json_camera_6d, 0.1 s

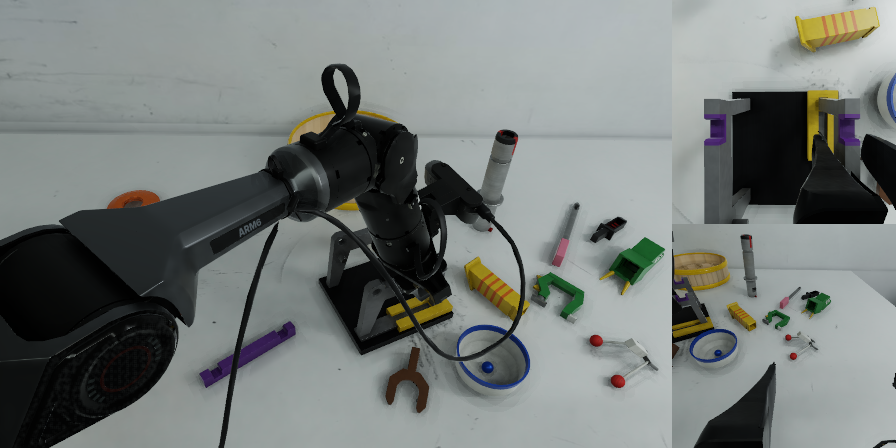R 335 176 373, 10 -36 93, 100 4 -9, 100. L 97 66 574, 31 58 75, 42 62 -66, 34. Camera 515, 1 -74 -67
{"right": {"position": [0.335, 0.176, 0.373], "rotation": [-0.001, -0.932, -0.362, 0.995, 0.035, -0.093], "gripper": 0.100}, "left": {"position": [0.097, 0.066, 0.574], "rotation": [0.852, -0.521, 0.054, 0.422, 0.622, -0.660], "gripper": 0.034}}

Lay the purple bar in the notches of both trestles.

{"right": {"position": [0.335, 0.176, 0.373], "rotation": [-0.001, -0.932, -0.362, 0.995, 0.035, -0.093], "gripper": 0.100}, "left": {"position": [0.089, 0.064, 0.570], "rotation": [0.854, -0.515, 0.073, 0.426, 0.613, -0.666], "gripper": 0.035}}
